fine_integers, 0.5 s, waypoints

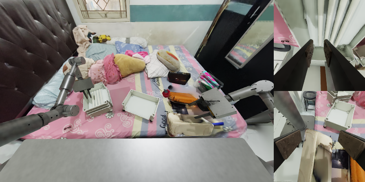R 345 -355 287, -2 71 -71, 100 4 0, 78. L 551 414 159, -38 -16 -91, 39 -92 0, 22. Base. Head 0 49. Camera 82 -2 774, 66 -1 -75, -1 -100 0
34483,-35461,28683,-17220,-17878,-7209,7800,55097,41413,15942,29320,5871,-6397,2162,0,0,0,4,8497

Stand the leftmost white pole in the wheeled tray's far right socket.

34483,-35461,28686,-17236,-17855,-7196,7800,55213,41391,8513,29061,5639,-6307,2178,-17,-1,1,0,8490
